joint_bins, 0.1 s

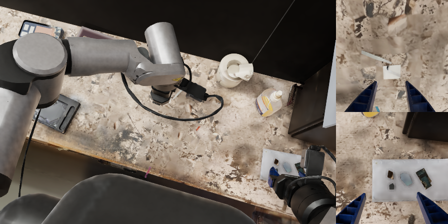R joints 19 -76 16 -139 152 -55 140, 260 -318 102, 45 4 -89, 9 -100 0, 69. L joints -80 28 -90 -67 -97 -64 -55, 407 59 44, 0 -1 -100, -100 7 0, 38. Camera 141 -21 905, 24 7 -97, 27 -96 0

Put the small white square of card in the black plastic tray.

128 128 128 128 128 128 128 174 130 126 127 131 127 130 129 96
